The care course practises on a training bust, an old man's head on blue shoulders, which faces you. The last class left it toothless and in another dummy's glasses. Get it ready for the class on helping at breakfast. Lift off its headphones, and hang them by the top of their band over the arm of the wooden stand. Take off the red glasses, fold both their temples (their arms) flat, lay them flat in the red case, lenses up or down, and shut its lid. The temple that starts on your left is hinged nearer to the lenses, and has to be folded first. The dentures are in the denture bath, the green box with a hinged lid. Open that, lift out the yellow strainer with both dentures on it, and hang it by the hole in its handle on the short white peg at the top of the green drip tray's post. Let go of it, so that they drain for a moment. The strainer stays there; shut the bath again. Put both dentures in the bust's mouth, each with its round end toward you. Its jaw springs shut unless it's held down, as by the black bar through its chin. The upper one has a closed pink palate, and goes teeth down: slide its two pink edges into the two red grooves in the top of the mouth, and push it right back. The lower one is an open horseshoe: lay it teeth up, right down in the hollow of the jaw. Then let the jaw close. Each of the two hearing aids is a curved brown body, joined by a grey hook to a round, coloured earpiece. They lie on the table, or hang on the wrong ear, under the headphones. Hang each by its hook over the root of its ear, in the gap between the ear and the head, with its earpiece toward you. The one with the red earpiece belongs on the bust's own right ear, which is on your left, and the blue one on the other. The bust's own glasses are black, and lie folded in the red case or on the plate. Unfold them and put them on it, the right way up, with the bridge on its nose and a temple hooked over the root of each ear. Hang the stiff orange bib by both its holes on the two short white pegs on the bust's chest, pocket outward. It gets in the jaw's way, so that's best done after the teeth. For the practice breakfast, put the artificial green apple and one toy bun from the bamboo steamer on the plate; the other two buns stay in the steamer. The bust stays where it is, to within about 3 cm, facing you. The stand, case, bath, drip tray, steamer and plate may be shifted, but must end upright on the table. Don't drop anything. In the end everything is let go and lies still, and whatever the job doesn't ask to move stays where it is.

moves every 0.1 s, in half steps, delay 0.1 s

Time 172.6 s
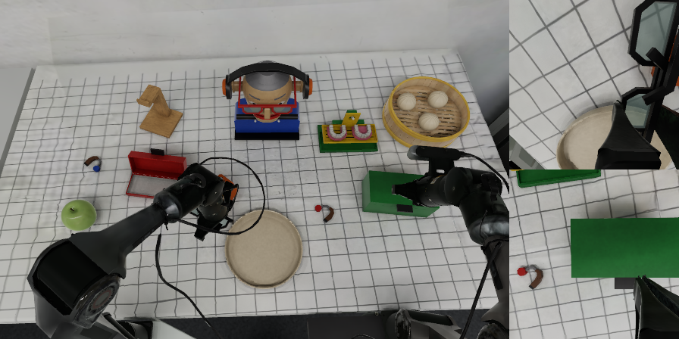C564 R585682321503595531599500489000 L472699312501600500546500589031

L545486473502516503500
L546486475502516503500
L554486469502520503500
L568486460502524503500
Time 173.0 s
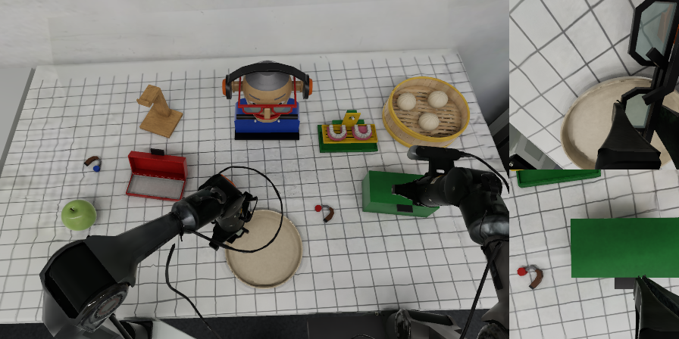C564 R585682321503595531599500489000 L483700306501600500556499583031

L544486472502516503500
L542486473502516503500
L545486473501516504500
L548484471502518503500
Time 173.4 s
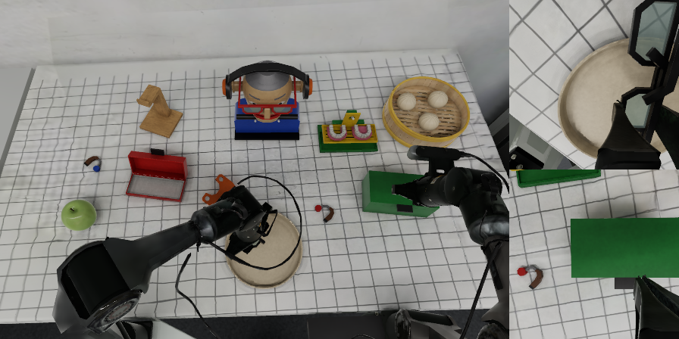C564 R585682321503595531599500489000 L492700300501600500563499577031

L542484473502516503500
L528484481502512503500
L517492489501508504500
L509500495501506504500
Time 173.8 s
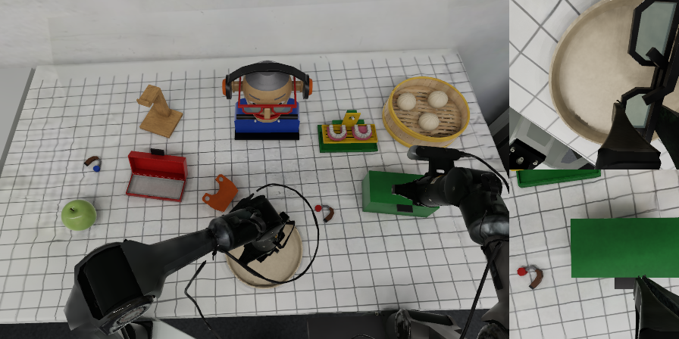C564 R585682321503595531599500489000 L500701296501600500569499572031

L505502496502504503500
L508500497502504503500
L509500498504506502500
L507502500503506500500
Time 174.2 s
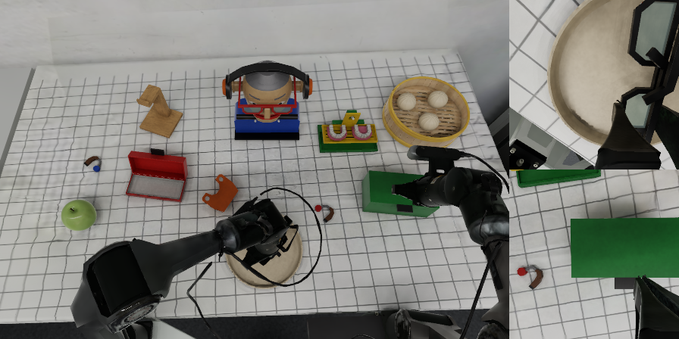C564 R585682321503595531599500489000 L501703295499600499570501572031

L508500501504506499500
L506498501504504499500
L502496499
L500492500
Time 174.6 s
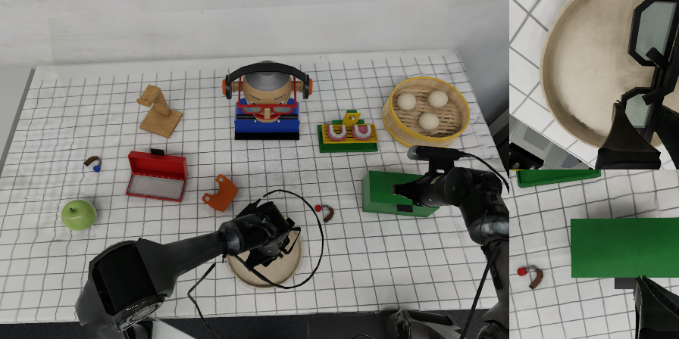C564 R585682321503595531599500489000 L502705294500600500571500571031

L498490501
L498488501
L498488501
L498488501
L500488503
L500490503
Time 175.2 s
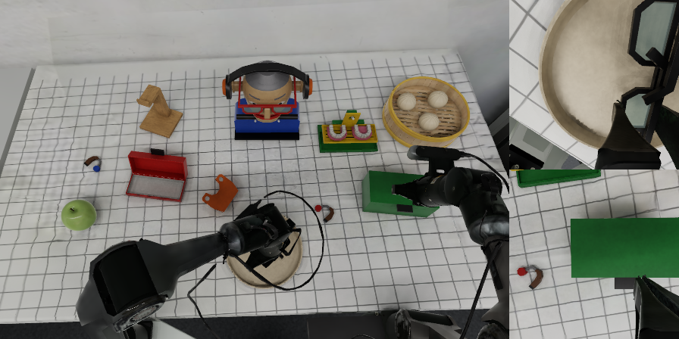C564 R585682321503595531599500489000 L502705294500600500571500570031

L501490502
L501490502
L500492500
L500496500
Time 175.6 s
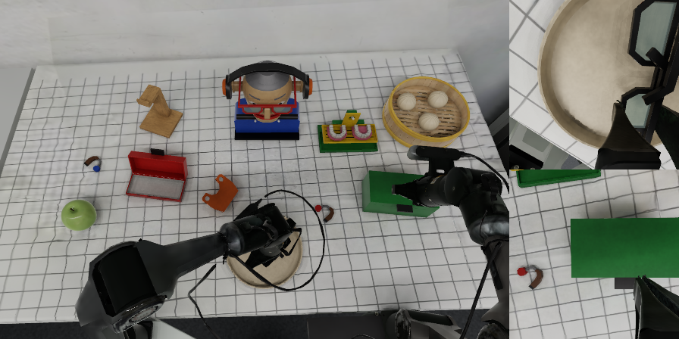C564 R585682321503595531599500489000 L503705295500600501572499570031

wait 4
L499514498
L500524497498500501500
L500530497
L499534496
